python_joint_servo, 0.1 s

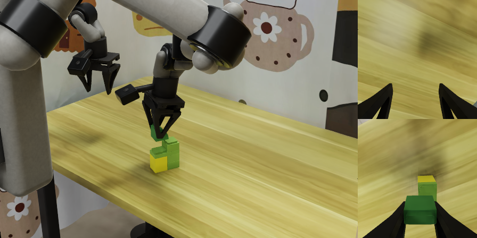R joints -43 58 -65 -121 -31 -12 -75, 314 -97 110, -15 8 -99, 45 89 1, 31. L joints -82 49 -99 -102 -24 -19 -51, 355 137 143, 1 -1 -100, -32 95 -1, 55. Camera -566 -865 685, 71 57 -42, 63 -78 0
right.servo_j([-0.750, 1.007, -1.131, -2.115, -0.542, -0.205, -1.311])
right.gripper.move(0.031)
left.servo_j([-1.435, 0.847, -1.724, -1.777, -0.418, -0.329, -0.896])
left.gripper.move(0.055)

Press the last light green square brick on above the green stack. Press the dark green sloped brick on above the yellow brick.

right.servo_j([-0.741, 0.976, -1.137, -2.093, -0.557, -0.218, -1.310])
right.gripper.move(0.000)
left.gripper.move(0.056)
